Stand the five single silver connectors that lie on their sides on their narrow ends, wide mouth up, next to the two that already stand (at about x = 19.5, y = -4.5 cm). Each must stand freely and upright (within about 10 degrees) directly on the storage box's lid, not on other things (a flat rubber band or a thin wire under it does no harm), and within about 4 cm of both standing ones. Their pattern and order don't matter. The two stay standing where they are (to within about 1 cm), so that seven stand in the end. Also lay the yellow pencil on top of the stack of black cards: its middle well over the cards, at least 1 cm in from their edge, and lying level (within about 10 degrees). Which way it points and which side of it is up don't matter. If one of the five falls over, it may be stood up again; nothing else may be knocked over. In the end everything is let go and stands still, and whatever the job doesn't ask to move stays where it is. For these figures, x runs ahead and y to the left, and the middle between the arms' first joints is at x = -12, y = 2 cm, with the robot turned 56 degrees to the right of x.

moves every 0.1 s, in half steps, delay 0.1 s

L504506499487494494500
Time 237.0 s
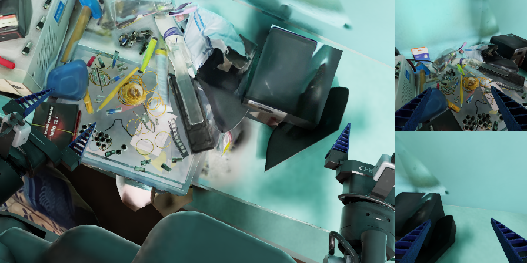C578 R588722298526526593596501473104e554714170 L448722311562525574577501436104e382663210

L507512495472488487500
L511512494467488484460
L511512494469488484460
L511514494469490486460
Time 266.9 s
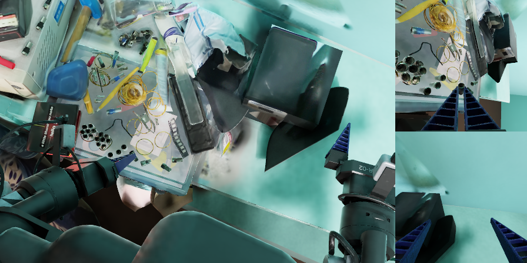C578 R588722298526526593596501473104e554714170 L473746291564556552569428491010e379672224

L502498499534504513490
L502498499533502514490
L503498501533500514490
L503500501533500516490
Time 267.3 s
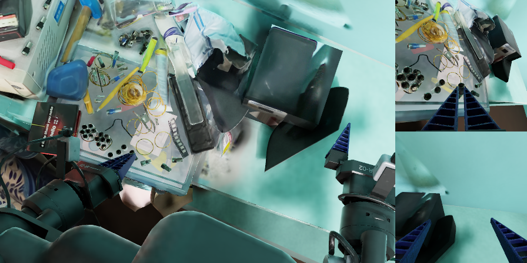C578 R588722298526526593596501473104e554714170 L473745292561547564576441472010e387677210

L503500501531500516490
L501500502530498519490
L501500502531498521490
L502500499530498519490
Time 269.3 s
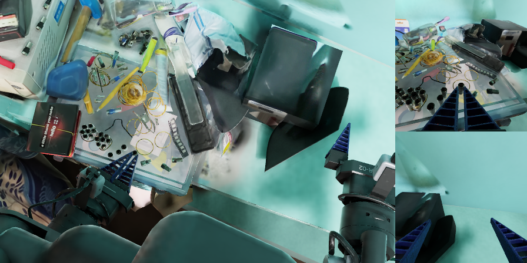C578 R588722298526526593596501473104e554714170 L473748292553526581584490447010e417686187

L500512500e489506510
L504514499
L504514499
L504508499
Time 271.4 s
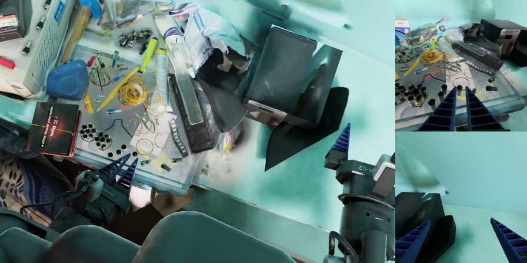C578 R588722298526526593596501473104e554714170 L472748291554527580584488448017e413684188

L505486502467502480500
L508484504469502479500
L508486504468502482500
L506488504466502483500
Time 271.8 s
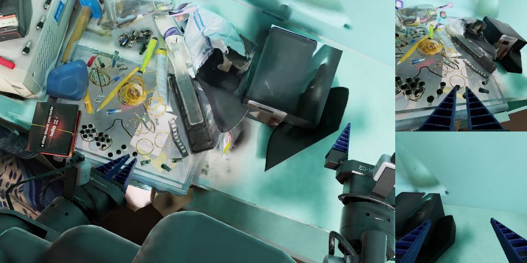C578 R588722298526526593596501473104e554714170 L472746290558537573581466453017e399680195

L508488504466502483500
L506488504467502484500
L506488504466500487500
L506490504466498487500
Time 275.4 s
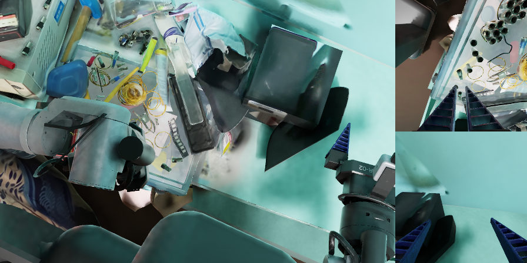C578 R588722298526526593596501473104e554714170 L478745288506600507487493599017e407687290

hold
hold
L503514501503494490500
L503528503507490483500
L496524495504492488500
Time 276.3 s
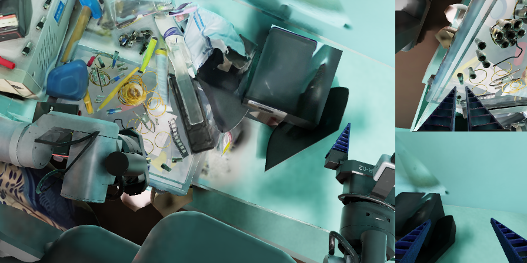C578 R588722298526526593596501473104e554714170 L479751288514598512482490598017e401685286

L498512501
L498512501
L497512499
L499512498
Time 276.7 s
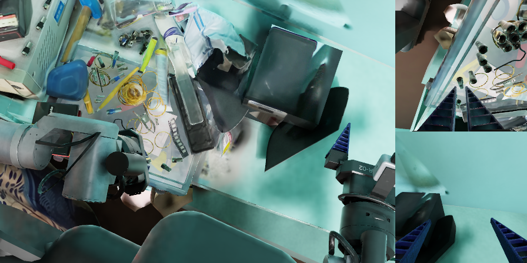C578 R588722298526526593596501473104e554714170 L478753288514598512482490598017e401686286

L500512500
L500510500
L500506500
L499504498500500500482
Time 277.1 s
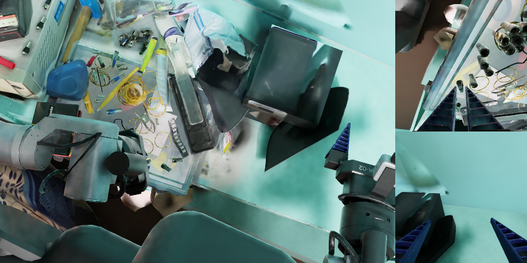C578 R588722298526526593596501473104e554714170 L478755288514598512482490598017e401686285

L499502498500500500482
L499502498500500500490
L499502498500500500490
L499502498500500500490
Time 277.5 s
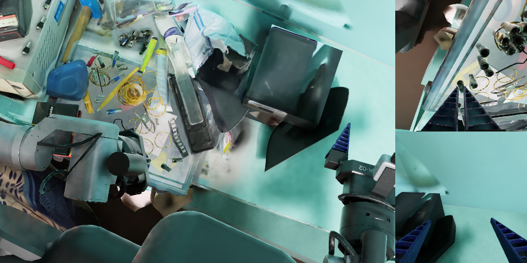C578 R588722298526526593596501473104e554714170 L478755288514598513482490598011e401686285

hold
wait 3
L499478498
L499454498
L508462510502516495490
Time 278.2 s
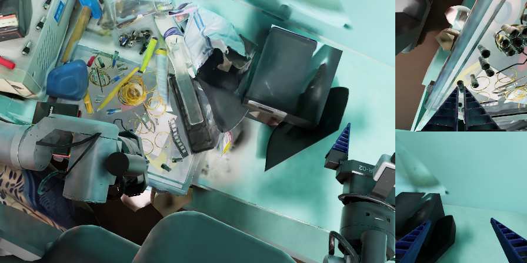C578 R588722298526526593596501473104e554714170 L478752288513598512482491598011e400685285

L512486515502532489490
L506500517504534488490
L504502518508534487490
L505500515510534486490
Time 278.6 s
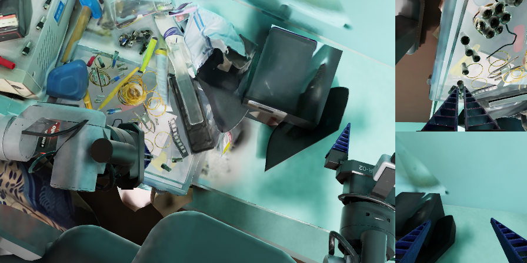C578 R588722298526526593596501473104e554714170 L480749290524597510503489599011e395677285

L503500514510532486490
L502500512514530484490
L502502512518530485490
L501502508521530486490
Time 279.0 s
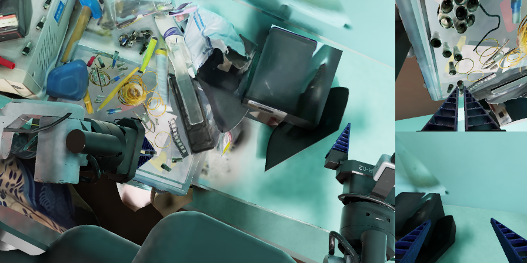C578 R588722298526526593596501473104e554714170 L482749293538592512526477594011e389669282

L498502507521528486490
L497502503523526487490
L497502503526524489490e478492468
L497500499528522490490e478502463
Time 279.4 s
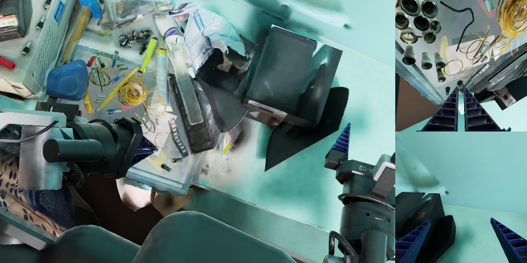C578 R588722298526526593596501473104e554714170 L482749294550585518541458581011e384663277

L498498501531520491490
L499498496531520493490
L499498496531518493490
L497498492533516497490
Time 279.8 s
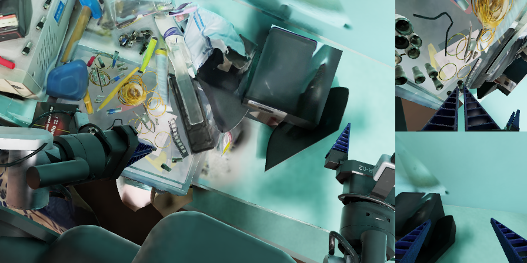C578 R588722298526526593596501473104e554714170 L482748295557577528549441564011e381664271

L495498493535514498490
L495496493534514500490
L494498494534514505490
L494498494534512507490
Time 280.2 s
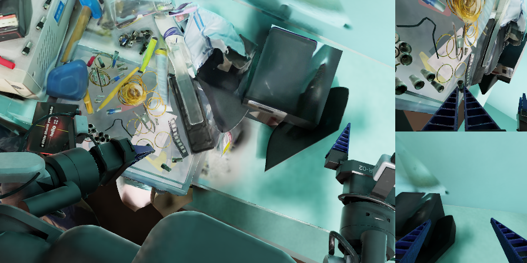C578 R588722298526526593596501473104e554714170 L481748294563566541555425537011e377669258

L493498492535510509490e496526429
L490498491536510510490
L489496493534510513490
L489498493533508516490
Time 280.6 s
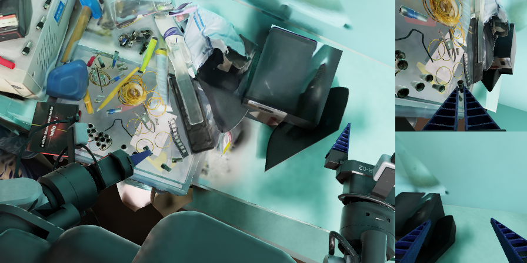C578 R588722298526526593596501473104e554714170 L480747293563558552563423511011e377674245

L490498491532508518490
L490500489530508519490
L490498491532508518490e513512436
L488500491533506520490e517512430
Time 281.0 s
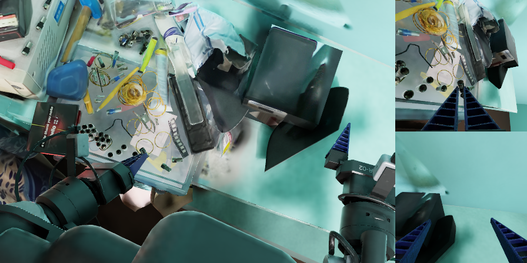C578 R588722298526526593596501473104e554714170 L478745291559552562572432487011e379677234

L487502492531506521490
L487502492529506521490
L488502491531506521490
L488504491531506521490e531506432
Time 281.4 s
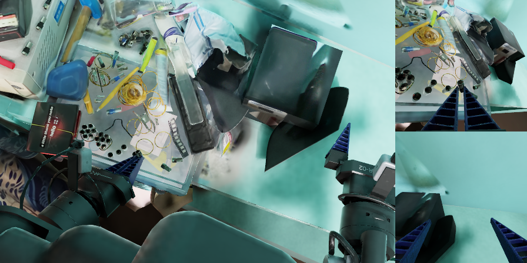C578 R588722298526526593596501473104e554714170 L476745290556545569580447471011e381679223

L487508492531506521490e529506440
L486506497533504520490
L488508496531504521490
L490508495531504521490
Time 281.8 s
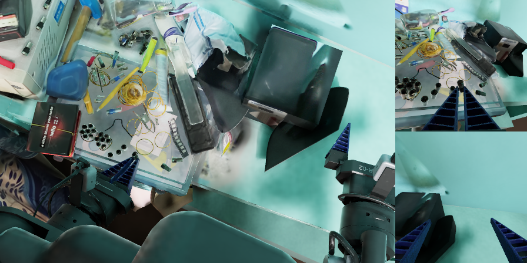C578 R588722298526526593596501473104e554714170 L474745289553534578585471455010e387681212

L491506499533506520490
L493508498533506520490
L493508498533504522490
L497506499517502513490
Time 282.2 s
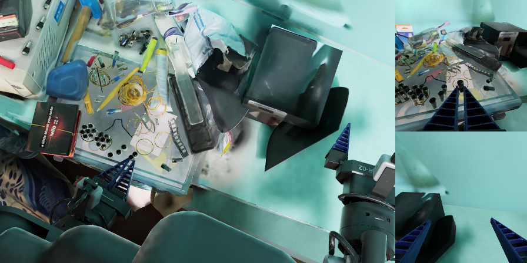C578 R588722298526526593596501473104e554714170 L472746289552522583585497448010e388684213

hold
hold
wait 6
L500510500506508504490
L500518500511512507490
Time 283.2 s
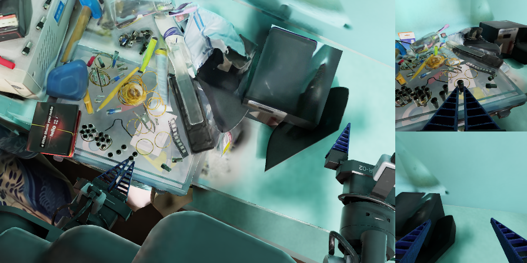C578 R588722298526526593596501473104e554714170 L472746289552520583584503446010e389686213

L499524498510512509490
L501516497504506505490
L499512498
L499512498
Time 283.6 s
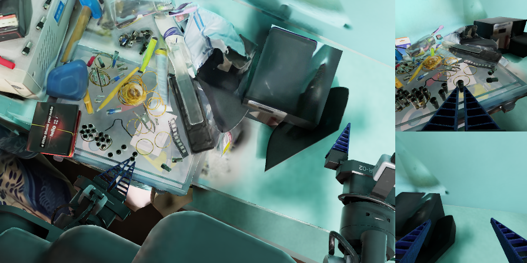C578 R588722298526526593596501473104e554714170 L472750289556518581581509442010e388688217

L501514497
L501512497
L501512497
L499510498
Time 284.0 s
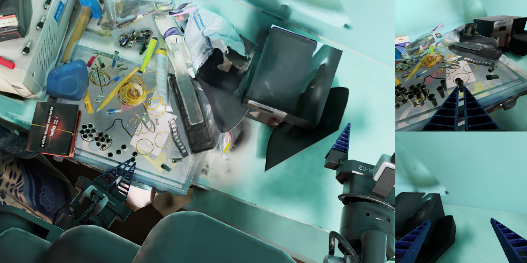C578 R588722298526526593596501473104e554714170 L472752289556518581581509442010e389689218

L499508498
L499506498
L501504497500500500514
L501502497500500500507
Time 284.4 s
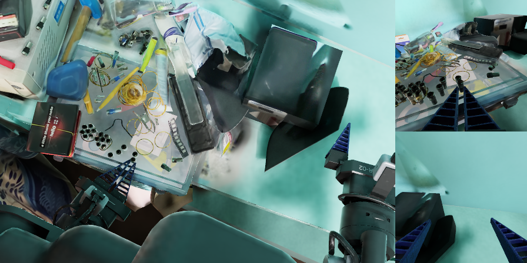C578 R588722298526526593596501473104e554714170 L472753289556518581581509442011e389690218

hold
hold
hold
hold
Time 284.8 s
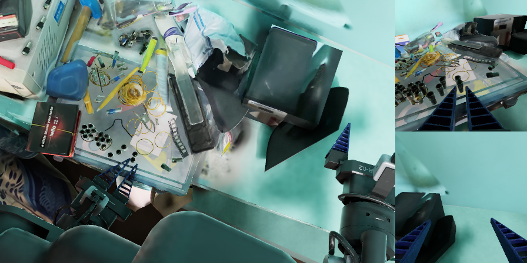C578 R588722298526526593596501473104e554714170 L472753289556517581581509442018e390690218

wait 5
L495480491
L490460484
L497464491487500492500
L504478501473498484500
L510482505467498480506
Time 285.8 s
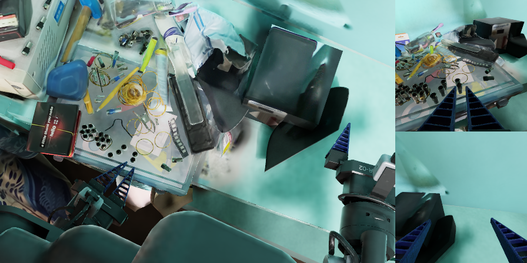C578 R588722298526526593596501473104e554714170 L471748287557521580581502442018e386684217

L512484504467498480506
L512484504468498482500
L512486504466500483500
L514488503467500484500
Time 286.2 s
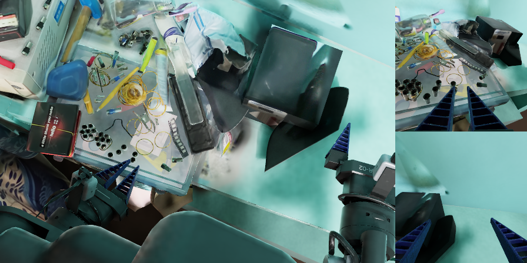C578 R588722298526526593596501473104e554714170 L474746287559533574581476446023e383679218

L514490503467500484500
L514492503467500484500e481484535
L515492505467502486500
L519492506466502487500
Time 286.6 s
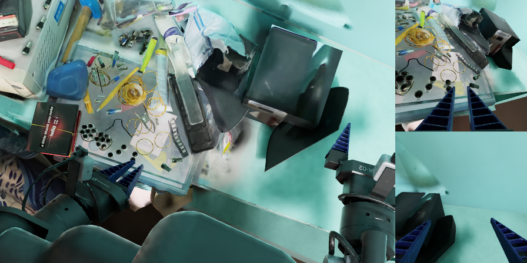C578 R588722298526526593596501473104e554714170 L476746287563545564577454456023e380675223

L519494506466502487500
L520496503466502487500
L518498504466500489500
L518498504465498491500
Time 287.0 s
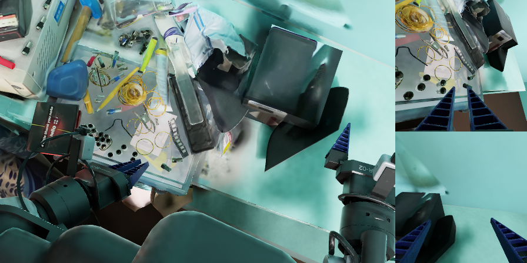C578 R588722298526526593596501473104e554714170 L479747288567554550572437471023e376671242

L517498505465496491500
L517498505466496493500
L518500502464496496500
L518498502463494498500
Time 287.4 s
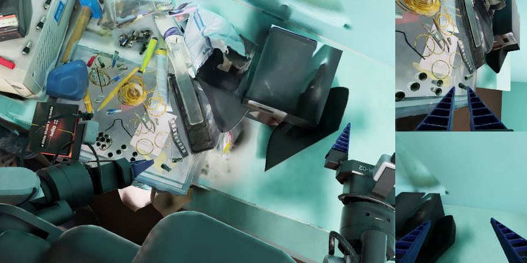C578 R588722298526526593596501473104e554714170 L481747288568563537570429493023e377666258

L516496503464492500500
L516496503467490503500
L515496501468490505500
L515494499467488508500
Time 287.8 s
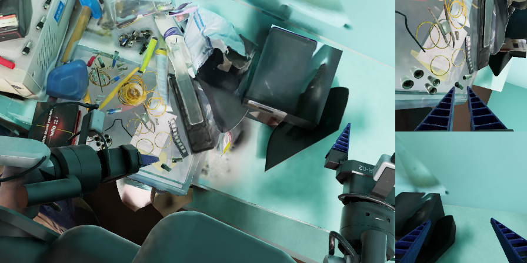C578 R588722298526526593596501473104e554714170 L484748288565572524570431518023e381661272

L511494502470488511500
L513494502473488514500
L511494500472486517500
L513492500475484520500
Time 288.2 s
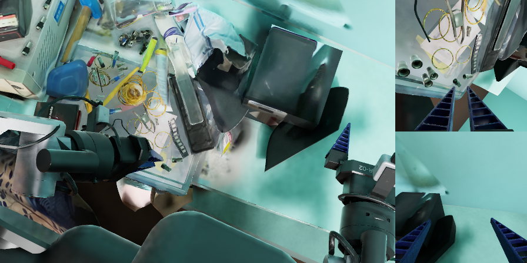C578 R588722298526526593596501473104e554714170 L485748288555582512573445541023e386660281

L509492501478482521500e530536530
L512490498478482521500e534542530
L511490500481480524500
L511488502484480525500
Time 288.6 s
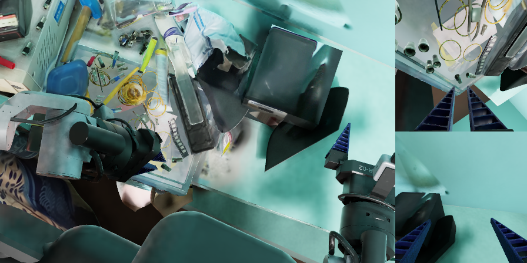C578 R588722298526526593596501473104e554714170 L486747286539592502574467559023e393666288

L511488500485480524500
L509490501485478524500
L508492497485478524500
L506494500492488513500
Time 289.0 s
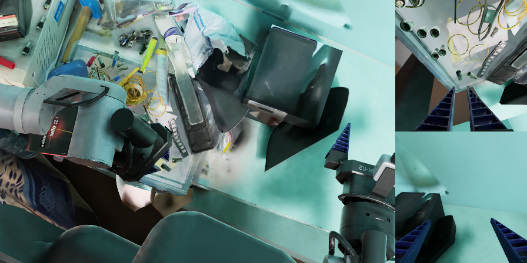C578 R588722298526526593596501473104e554714170 L487746286521598496567489574023e404672296

L505496502
hold
hold
hold
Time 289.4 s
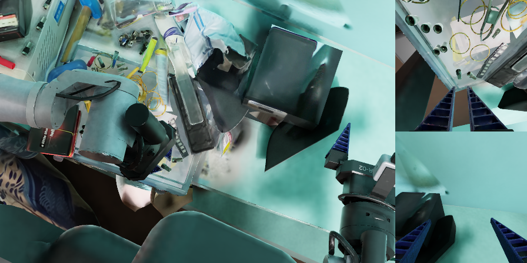C578 R588722298526526593596501473104e554714170 L488745286518598494565493576023e408674298

L499516498491494499500
L499528498482488496500
L497532499480486497500
L498526501489490500500
L500520500
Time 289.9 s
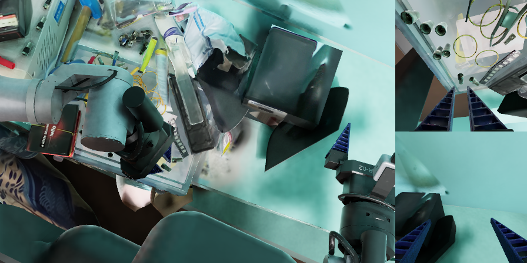C578 R588722298526526593596501473104e554714170 L488750286520597485559500580023e407675296

L499516498
L499514498
L499512498
L499512498
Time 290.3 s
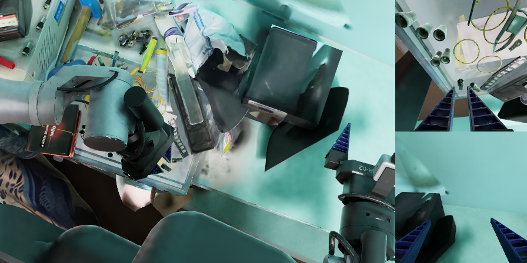C578 R588722298526526593596501473104e554714170 L488753286520597485558500581023e407677295

L500512500
L499510498
L499506498
L499504498
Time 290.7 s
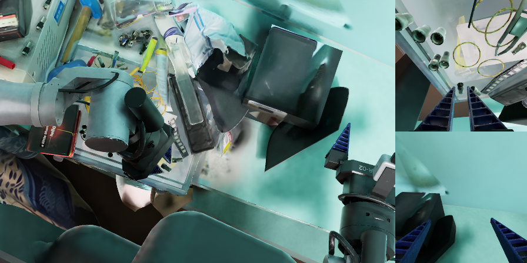C578 R588722298526526593596501473104e554714170 L488755286520597485558500581023e407678295

L502504499499500498477
L502502499499500498477
L499502498500500500489
L499502498500500500490
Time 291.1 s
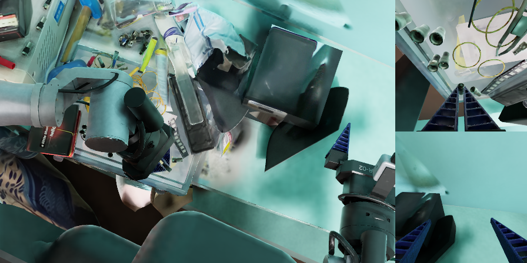C578 R588722298526526593596501473104e554714170 L488755286521597485559500581010e406678295

L499502498500500500490
L499502498500500500490
L499500498
L499500498
L499500498
hold
L500486500
L500472500
L498472507511508490490
L495478508522516477490
L490486502525518474490
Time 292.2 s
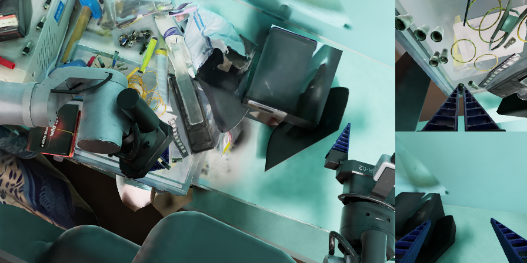C578 R588722298526526593596501473104e554714170 L488751287525596489561493579010e403675294

L490488502525518476490
L492490501523518477490
L492492503524518479490
L490494502527518480490
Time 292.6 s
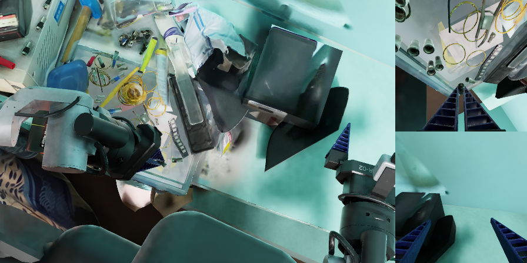C578 R588722298526526593596501473104e554714170 L486749288542591502567467566010e392667286

L489496500527518480490
L489500498527518482490
L489500500528516483490
L490500497529516485490
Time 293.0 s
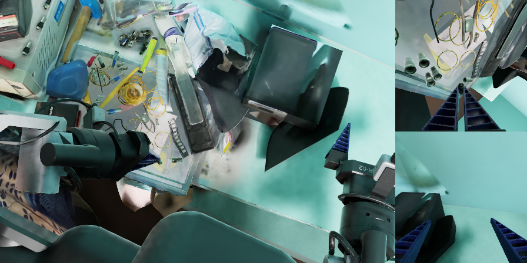C578 R588722298526526593596501473104e554714170 L485748289554583513569447550010e385661280

L489500498530516489490
L489500498531514491490
L491500499533514492490e474524435
L489500498535512496490e476528428
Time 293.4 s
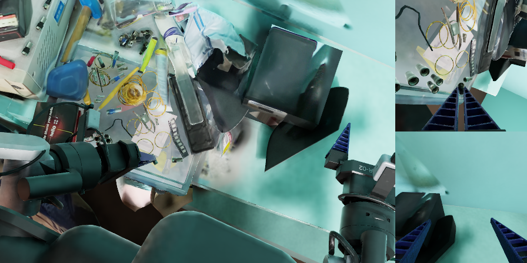C578 R588722298526526593596501473104e554714170 L483748289564572526568431524010e380662269

L485498501536510500490
L487496498535508502490
L489496498536508504490
L489494498534506507490
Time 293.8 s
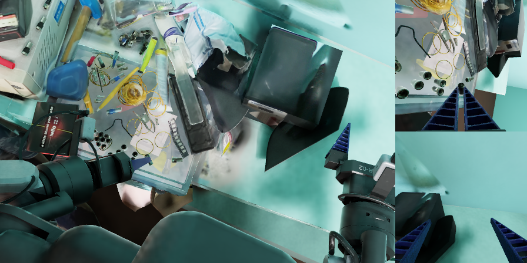C578 R588722298526526593596501473104e554714170 L480748289567563539569428499010e376667254

L487494498535504509490
L487494498536504510490
L486494497534504513490
L487496498533502516490
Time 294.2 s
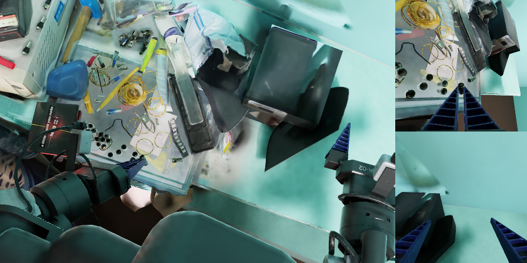C578 R588722298526526593596501473104e554714170 L478746289565556552574436477010e376672238

L485498499533500516490e523520405
L484500497533502516490e530516395
L480500499532500518490
L480502499533500520490
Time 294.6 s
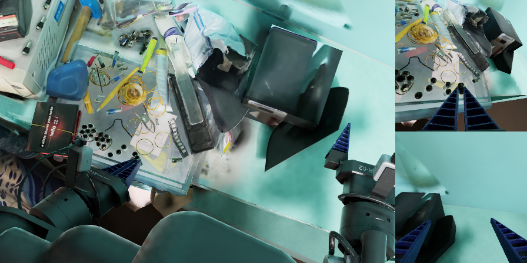C578 R588722298526526593596501473104e554714170 L476745288561549563578451462010e380675222

L482502496532502518490
L480506497530502517490
L476508498523500517490
L485506499523502515490e491502512
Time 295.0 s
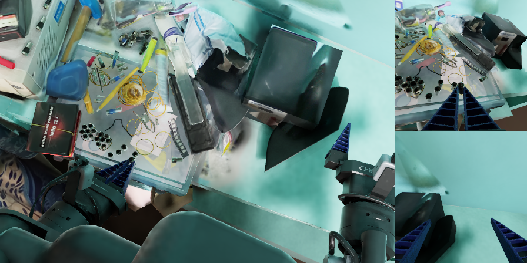C578 R588722298526526593596501473104e554714170 L472745288555539573583474451010e391676202

L492506496519502512490
L493504498517502511490
L490504497517504511490
L493502498514504510490
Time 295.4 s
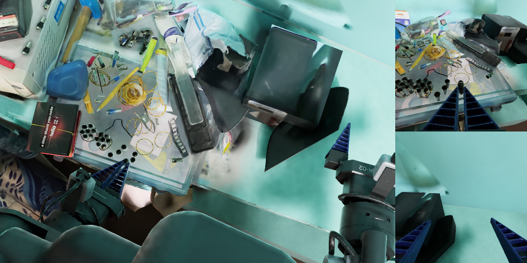C578 R588722298526526593596501473104e554714170 L470745288553534578585487448010e390677204

L498502501506502506490
hold
hold
hold
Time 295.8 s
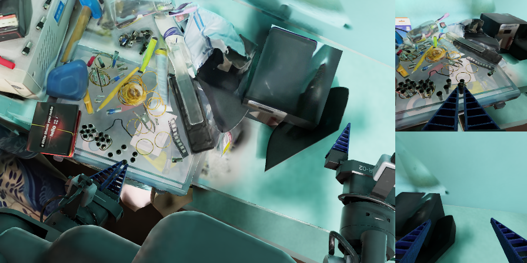C578 R588722298526526593596501473104e554714170 L469746287553532579584494446010e389677206

hold
L501510502509504501490
L501518502515510501490
L502524499513512502490
L502514499507506502490
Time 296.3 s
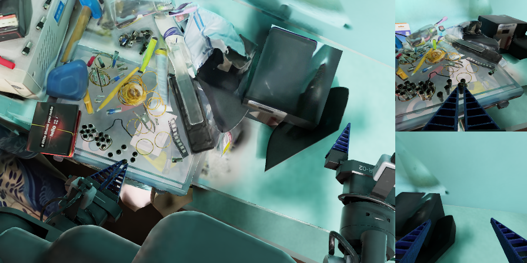C578 R588722298526526593596501473104e554714170 L469747288555527579582498443010e387680210

L501512497
L501512497
L500512500
L500512500
